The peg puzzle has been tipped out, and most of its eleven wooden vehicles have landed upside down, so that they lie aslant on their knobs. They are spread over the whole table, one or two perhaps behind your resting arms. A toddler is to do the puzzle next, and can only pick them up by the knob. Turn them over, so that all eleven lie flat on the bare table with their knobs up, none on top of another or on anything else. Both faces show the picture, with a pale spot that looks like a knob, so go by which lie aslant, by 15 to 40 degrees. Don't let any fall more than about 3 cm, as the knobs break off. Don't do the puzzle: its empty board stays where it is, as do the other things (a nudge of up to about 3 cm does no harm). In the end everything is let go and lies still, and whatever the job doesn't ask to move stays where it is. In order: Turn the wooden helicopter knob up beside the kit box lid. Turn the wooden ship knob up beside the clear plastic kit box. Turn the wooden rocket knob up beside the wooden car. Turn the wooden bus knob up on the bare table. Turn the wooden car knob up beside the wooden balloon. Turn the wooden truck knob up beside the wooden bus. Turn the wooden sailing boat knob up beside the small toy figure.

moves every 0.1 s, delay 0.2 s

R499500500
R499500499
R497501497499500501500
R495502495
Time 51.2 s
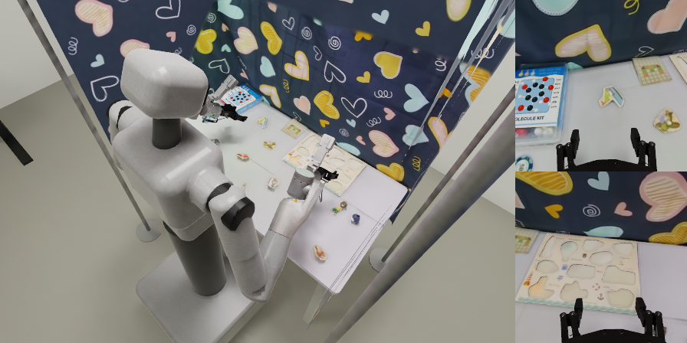C553 R566746437547558567582498443070e501736328 L484752518562560551562502422070e380741447

R494503491499500501500e502494487
R492505488e502492481
R491507481498499501500
R488509476
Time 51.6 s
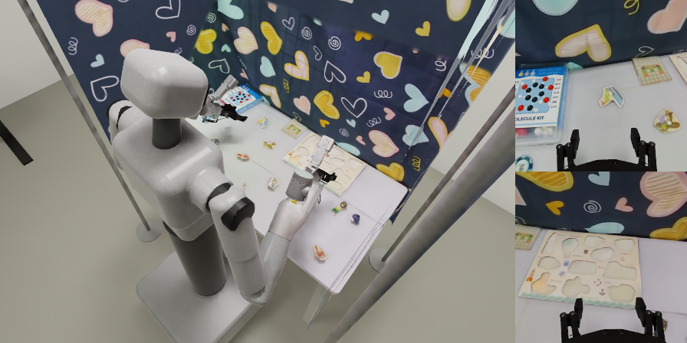C553 R564747436546559566582499443070e501736326 L484752518562560551562502422070e380741447

R489510469498500501500
R487512465
R491510474e495480468
R492510472497500501500e496476467
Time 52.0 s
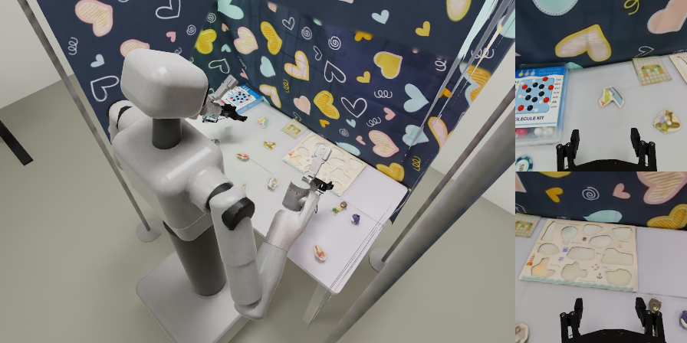C553 R561749427545560566583499444070e498731316 L484752518562560551562502422070e380741447

R494510467
R492511465
R493513463498500501500
R494512462498500502500
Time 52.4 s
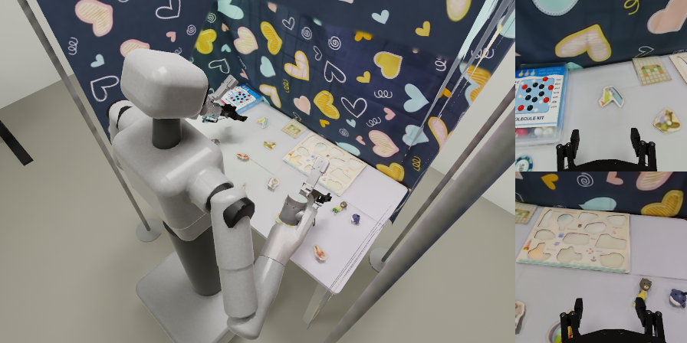C553 R558752415545561565583499444070e493721302 L484752518562560551562502422070e380741447

R494513459497500502500
R494510471497500501500
R495510471496500501500
R496509468e488468484
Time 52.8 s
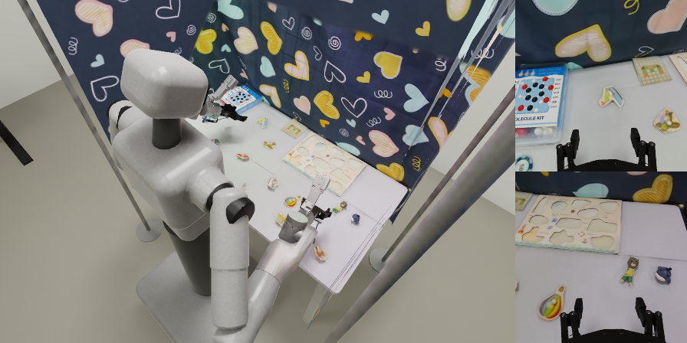C553 R556755402544561565583500444070e487707290 L484752518562560551562502422070e380741447

R497511461
R497510472
R499512471497501502500
R500510468
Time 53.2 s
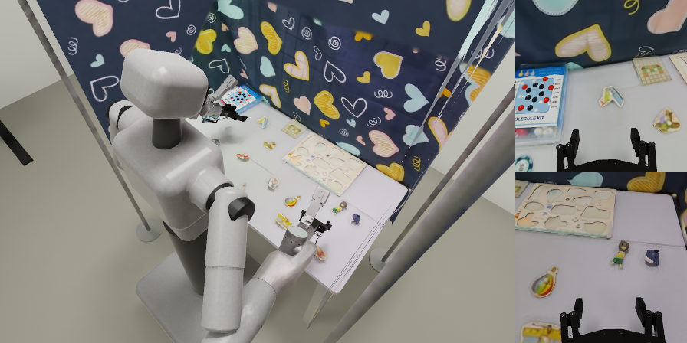C553 R555758390544563565583499445070e483696285 L484752518562560551562502422070e380741447

R501511465
R500511468
R500510474498500501500
R501509478e484500502
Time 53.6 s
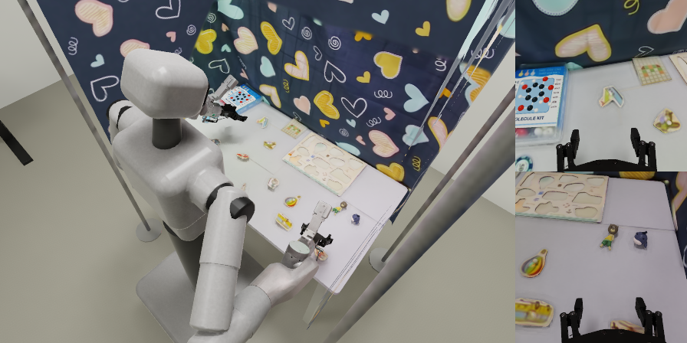C553 R555761381543564564583500445070e478690283 L484752518562560551562502422070e380741447

R501506484e484505504
R503504487500502501500
R503503490
R502504492
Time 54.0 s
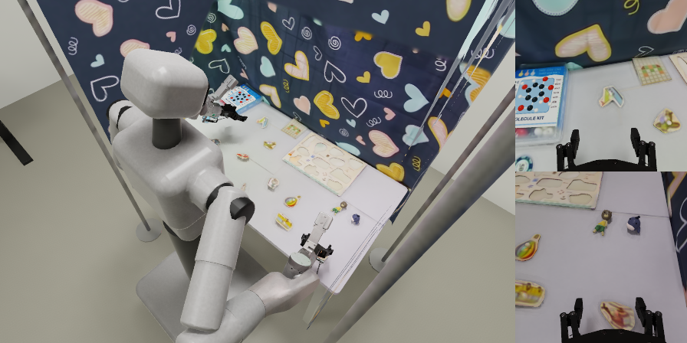C553 R555764373542566563584499445070e472688283 L484752518562560551562502422070e380741447

R501504492499500501500e491506504
R500504493e490508504
R503503494
R502504495
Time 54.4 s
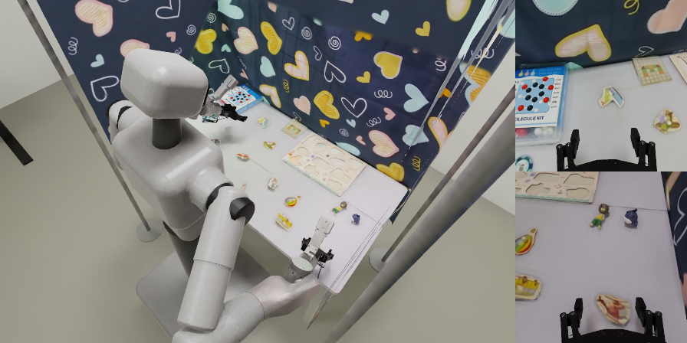C553 R555766369541567562584500445070e470689284 L484752518562560551562502422070e380741447

R501503497
hold
hold
hold
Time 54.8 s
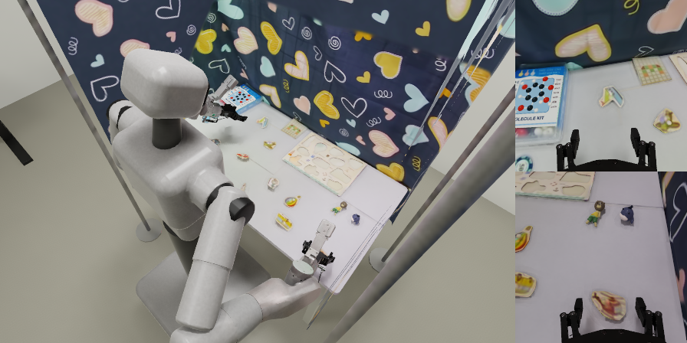C553 R556767367541567562583500444070e469690285 L484752518562560551562502422070e380741447

R504512505499501500500
R507523509499503500500
R507523510500503500500
R506519508501503500500
R504514505501503500500 Le493495509
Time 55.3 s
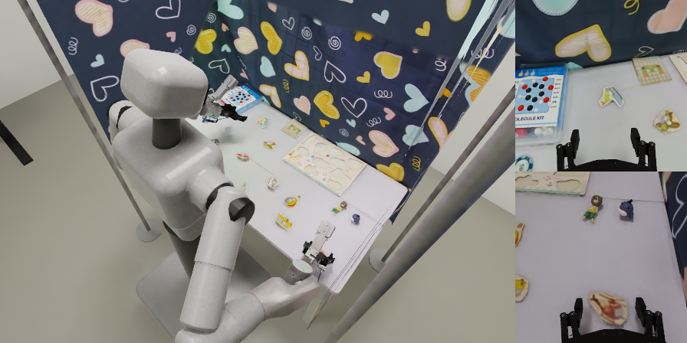C553 R557771368543567560582499443070e471694285 L484752518562560551562502422070e380741447

R503511503500504500500 Le491494510
R502508502
R500506501
R500503500
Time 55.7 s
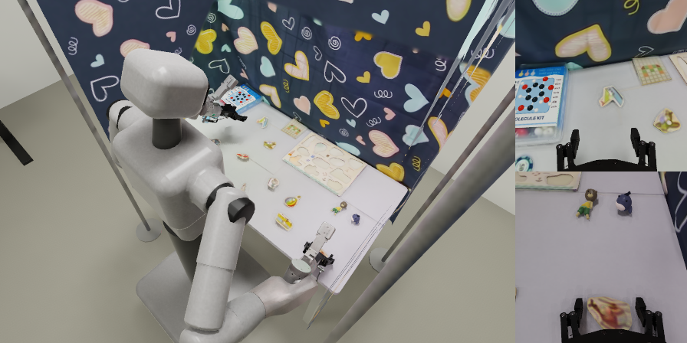C553 R559778371546567559579500439070e472699287 L484752518562560551562503422070e379740449

R501502500 Le492494510
R501501500500500500460 Le492494510
R501500500500500500460
R500500500500500500460
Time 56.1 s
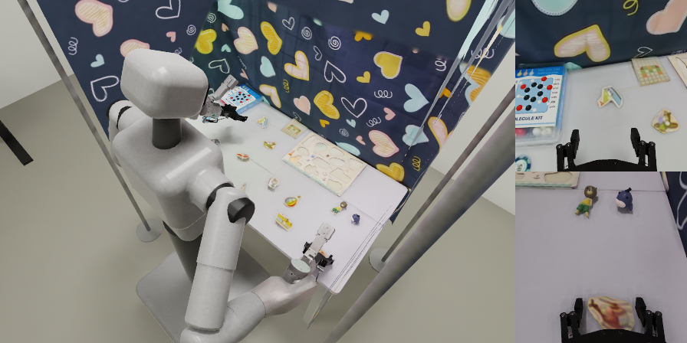C553 R559779371546567558579500438065e473700288 L484752518562560551562502422070e378739450

R500500500500500500460
R500500500500500500460
R500500500500500500460
R499496501502501503490 L500500500500503499500
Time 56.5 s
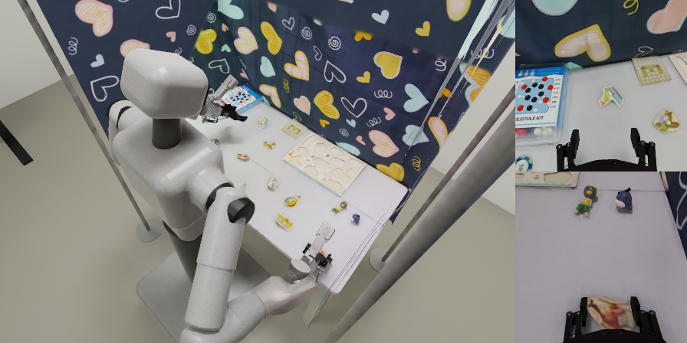C553 R559779371546567558579500438057e473700288 L484752518562560551562502422070e377739451

R499493502503503506490 L501500499500506499500
R498489506504505508490 L500501498500508499500
R497488510505506510490 L500501498500510498500e475477522
R495486516506507511490 L500501497500511498500e475474523
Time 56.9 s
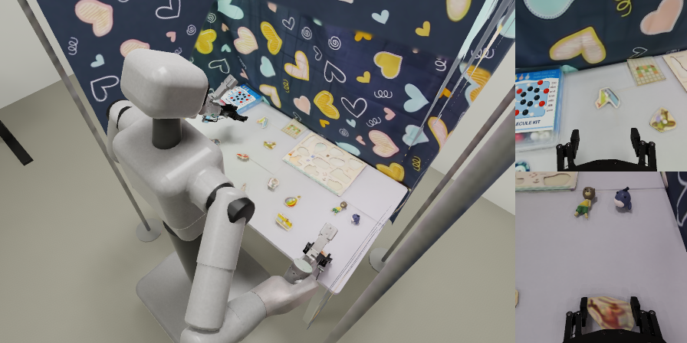C553 R558778371543568559576507436057e472701288 L485751517566558547558501418070e373736454

R494485520506507510490 L500502496500512500500
R491484528506507510490 L504502492499512499500
R490484532506507511490 L506500492500511498500
R489483537507506510490 L507500490500510498460
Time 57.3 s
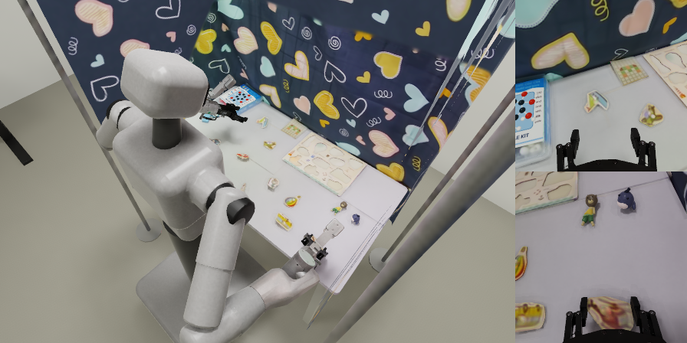C553 R555774377538571560567523430057e471705291 L486751515575556535544499410070e366728462

R489484538506505508490 L507500490500509499460
R491487532505504506490 L506499492500507499463
R491488532505504506490 L507498491500507499482
R489489534505505507490 L508498489500508499493
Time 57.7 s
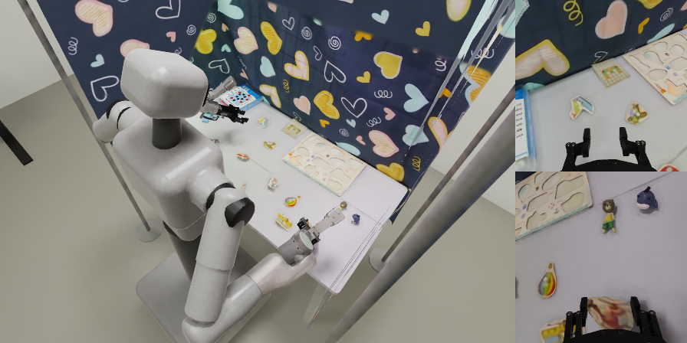C553 R551770388533572561558536426057e469714297 L489751511580554525532497405040e363724465

R488487538506504507490 L509498489500508498500
R489487538506504507490e503522526 L509498489500507498500
R490487538505505507490e506519523 L510498487500507499500
R489488538504504506490 L510497487500507499500
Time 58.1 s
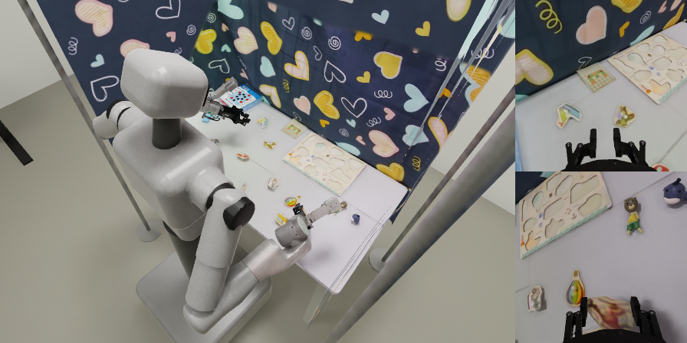C553 R545767402529572563547546425057e467725309 L493750507584552515520496402023e364721468

R492490527504502503490 L507497492500505499500
R492491527505503504490e507509513 L507498491500505499500
R491493530504504507490e511511515 L509498487500507499500
R488491537504503507490 L511497485500508498500
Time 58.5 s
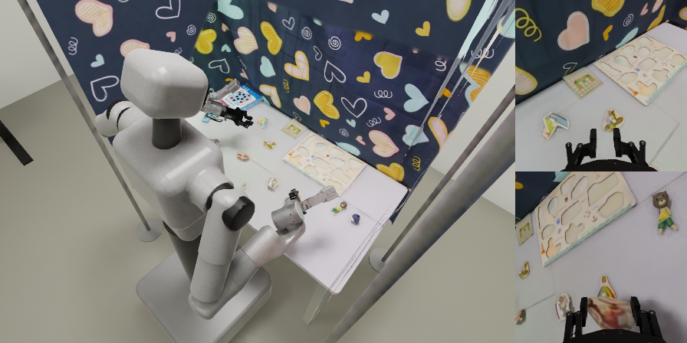C553 R541763414527571565539553425057e468731318 L496749502586551508512496401023e365721471

R494492525503502504490 L507498492500504499500
R492492526504503505490e513507510 L508498490500505499500
R492494529504505507490e517508512 L511497485500507498500
R489493533504503507490 L513496484500507498500
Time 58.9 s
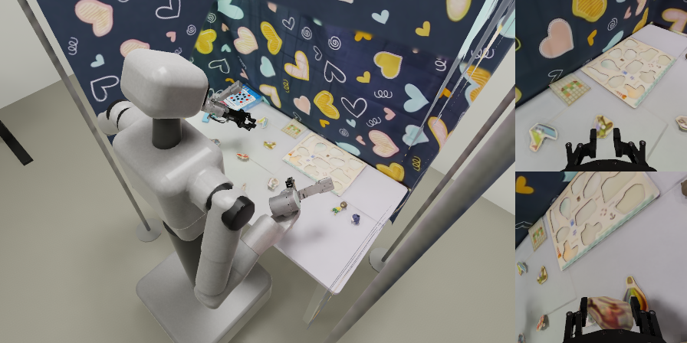C553 R538761425524570567531560426057e471735326 L499748497587549501503496400023e367721473

R491491535504504508490 L514496482500508498500
R490490537505505509490e513509525 L515496479499510498500
R492491530505504507490e519506512 L512497484499507498500
R494493527504504507490 L513496484500508498500
